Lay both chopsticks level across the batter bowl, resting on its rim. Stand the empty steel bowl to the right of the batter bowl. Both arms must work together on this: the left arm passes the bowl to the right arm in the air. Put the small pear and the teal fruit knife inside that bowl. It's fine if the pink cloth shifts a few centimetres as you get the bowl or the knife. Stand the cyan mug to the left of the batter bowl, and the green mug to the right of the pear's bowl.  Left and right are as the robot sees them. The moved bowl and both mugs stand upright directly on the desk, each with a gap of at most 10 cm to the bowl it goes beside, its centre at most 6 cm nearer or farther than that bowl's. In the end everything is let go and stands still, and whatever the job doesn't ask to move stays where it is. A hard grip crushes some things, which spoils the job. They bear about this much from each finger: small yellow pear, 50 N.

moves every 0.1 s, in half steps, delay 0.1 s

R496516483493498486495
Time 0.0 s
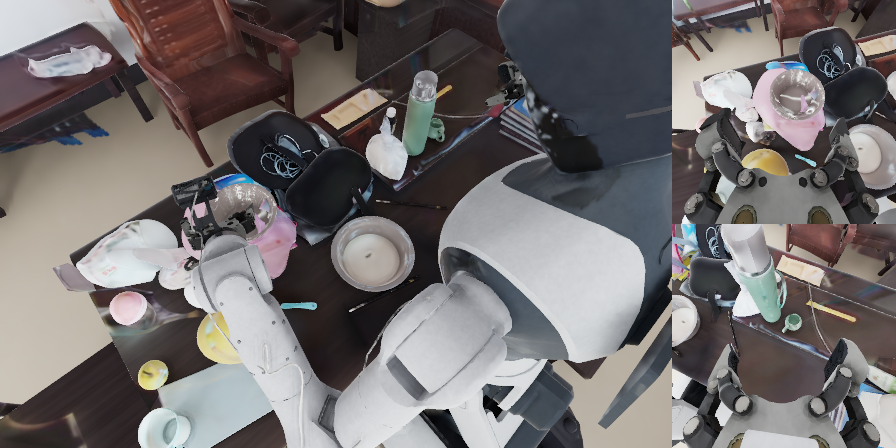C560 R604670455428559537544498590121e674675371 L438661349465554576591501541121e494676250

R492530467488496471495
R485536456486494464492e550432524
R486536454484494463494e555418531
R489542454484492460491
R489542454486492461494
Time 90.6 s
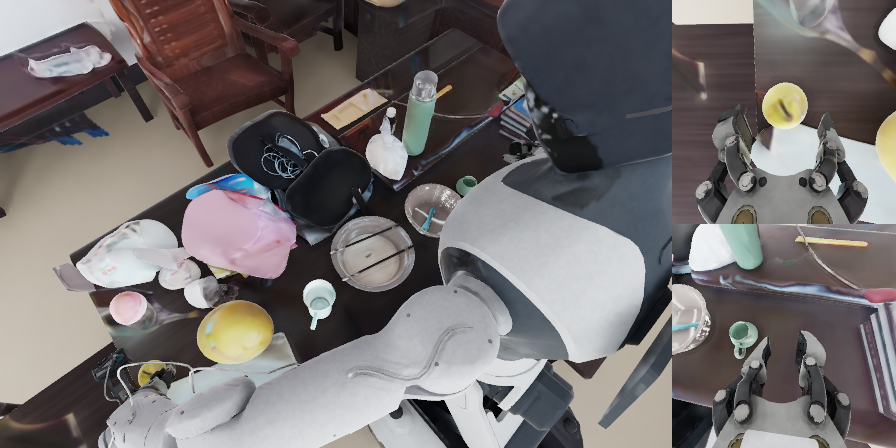C560 R631716437434550556564500577035e691647334 L387736281463582544577500564091e465627251

L492520509
L494516508
L496510505
L496508505
L495508506
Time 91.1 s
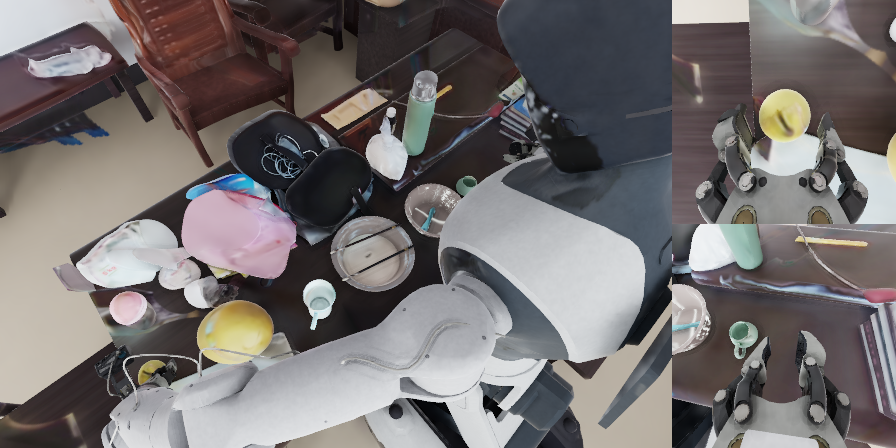C560 R631716437434550556564500577035e691647334 L386740282463582544577501564091e464631255

L495510509
L494512508
L496508505
L499504502
hold
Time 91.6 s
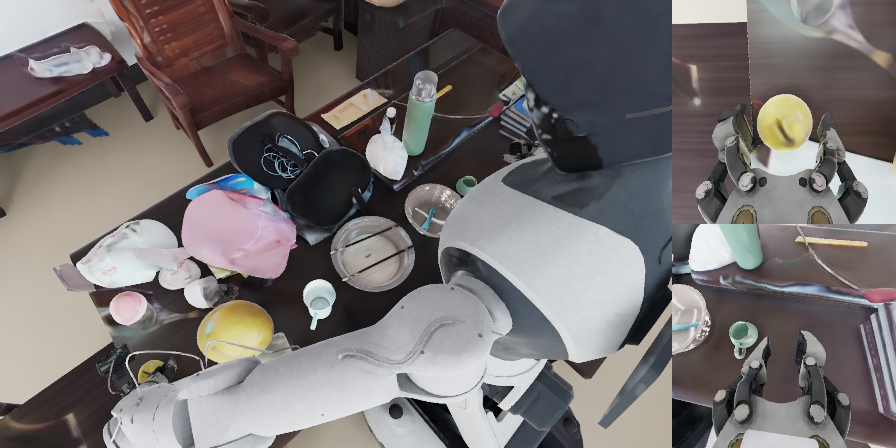C560 R631716437434550556564500577035e691647334 L385742283463582544577501564091e464634258

L499500504500500500492
L499498504500500500492
L497498503500498500484
L499498502500498500484
L500500500501500498484
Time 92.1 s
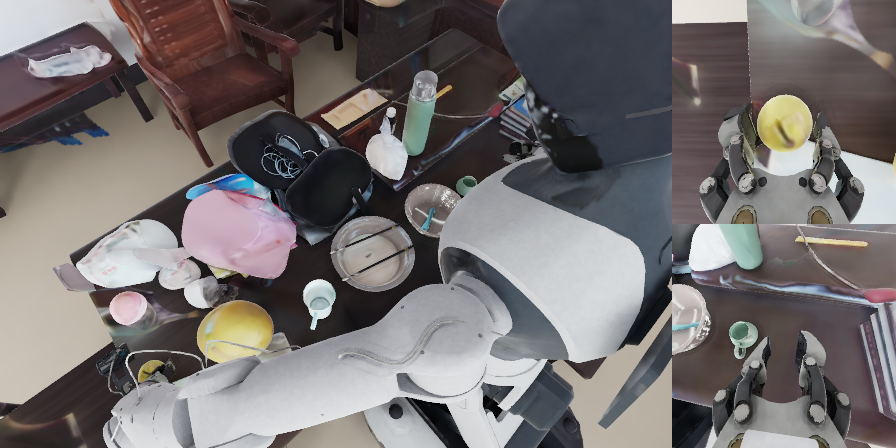C560 R631716437434550556564500577035e691647334 L385742284463582543576501565072e464634258

L500500500500500500484
L500500500500500500488
L500500500500500500490
L500500500500500500492
L500500500500500500492
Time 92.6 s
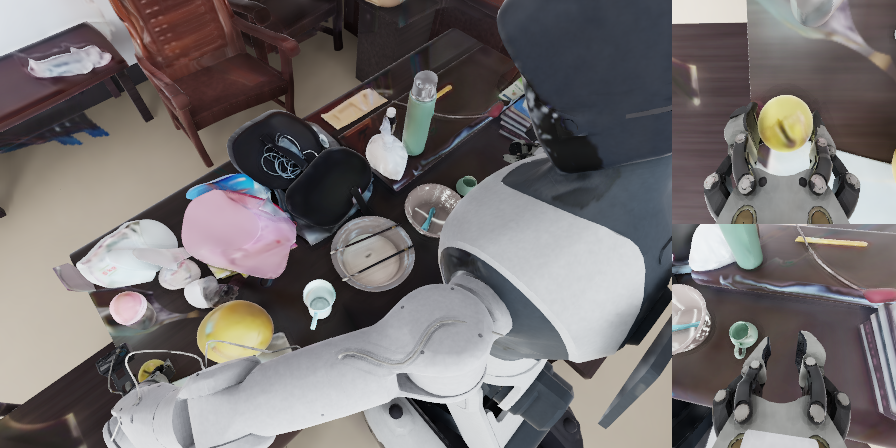C560 R631716437434550556564500577035e691647334 L385742284463582544576500564067e464633257

hold
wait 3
L500452500
L500406500
L502374513506500502490
L515376526506504502490
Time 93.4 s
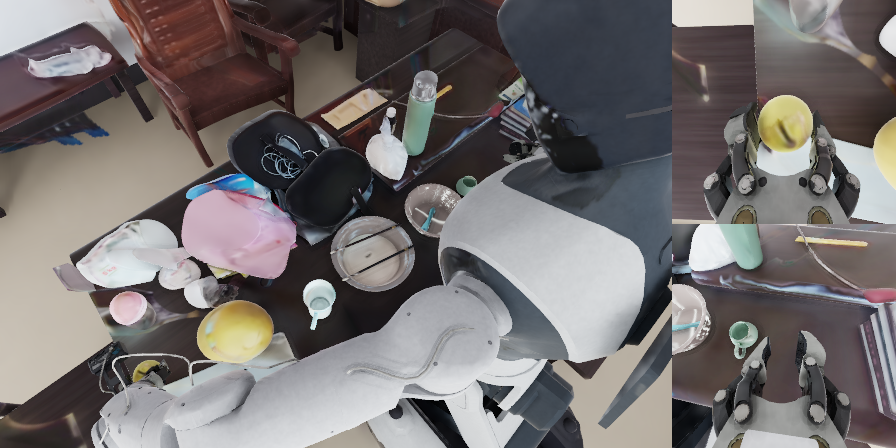C560 R631716437434550556564500577035e691647334 L386731282464584542577501564067e466626249

L539390547509508502490
L555398562509510502490
L571410574509514502490
L574416574509516505490
L569440561506514502490e538508464
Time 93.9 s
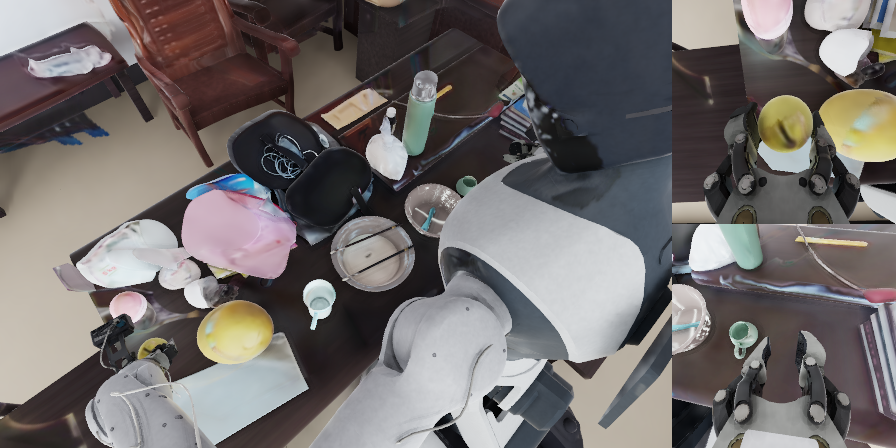C560 R631716437434550556564500577035e691647334 L400709292468583545582501557067e481624225

L559458551504512501490e523496480
L560472541500512500490
L542482525500508500490
L541484529502510501490
L551486533502512501490
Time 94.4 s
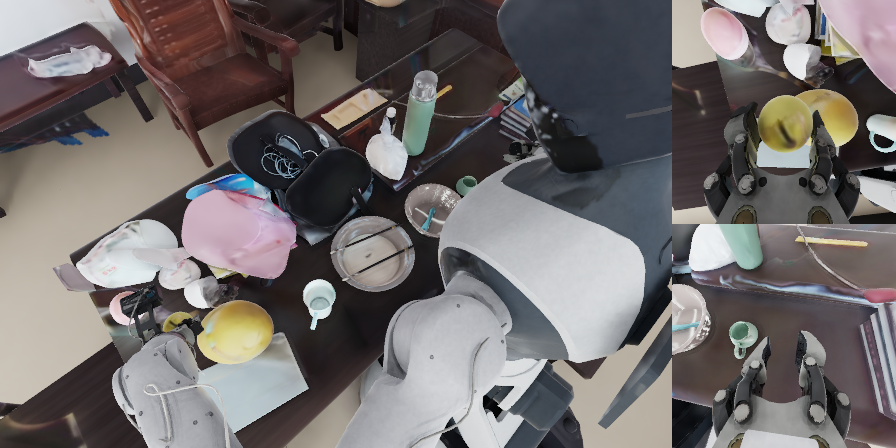C560 R631716437434550556564500577035e691647334 L414700303473582550588500548067e487626219

L563486543502514501490
L542490528502508501490
L543494529500510500490
L554496533500512500490e501488498
L566496543502516501490e501486498
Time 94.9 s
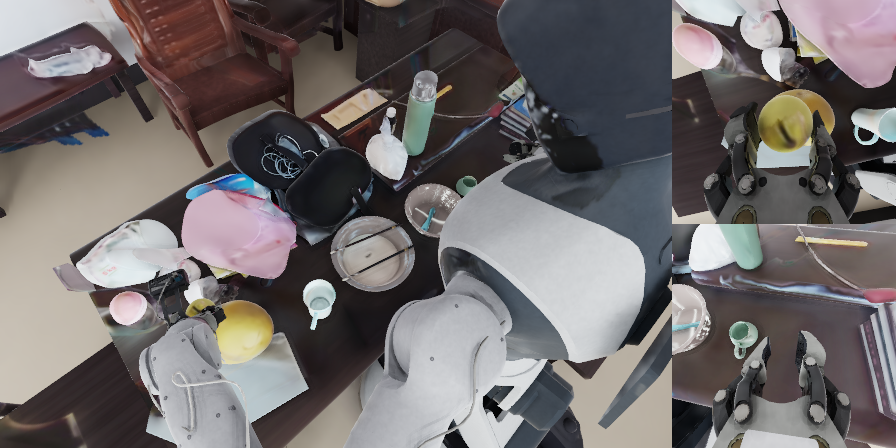C560 R631716437434550556564500577035e691647334 L426698310477582552592500540067e489627218

L545498528500510500490
L545502528500510500490
L552502534500512500490
L567506542500516500490
L546504526500512500490
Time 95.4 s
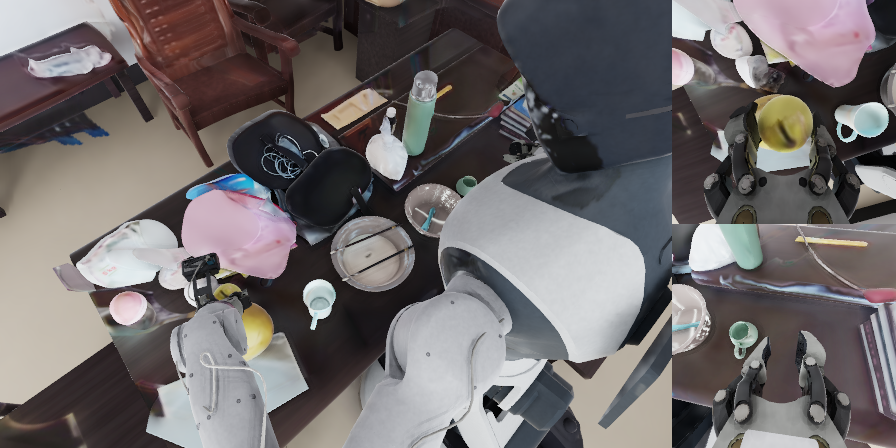C560 R631716437434550556564500577035e691647334 L441699319483582555596501529067e489625218

L548506527501512498490
L555508534500512500490
L570510541500516500490
L548506527500512500490
L546508526500510500490
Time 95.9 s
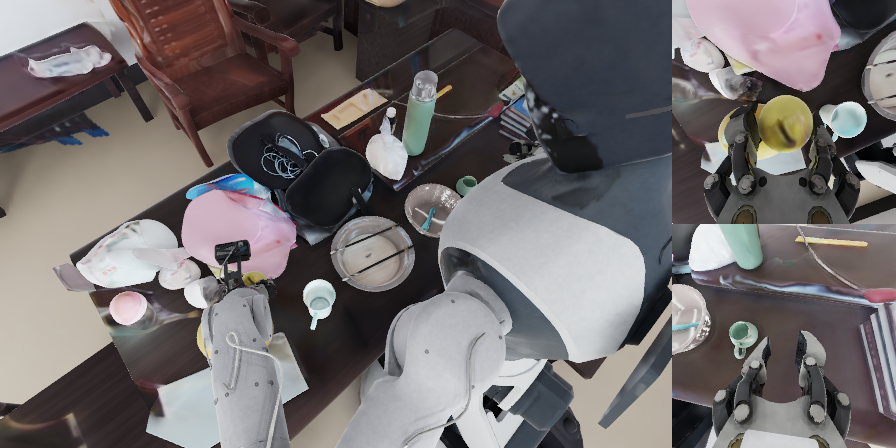C560 R631716437434550556564500577035e691647334 L453700326489582556598500519067e486624220

L554510533500512500490
L571510540501518498490
L546506526500512500490
L549506526500510500490e478486523
L556508532500512500490
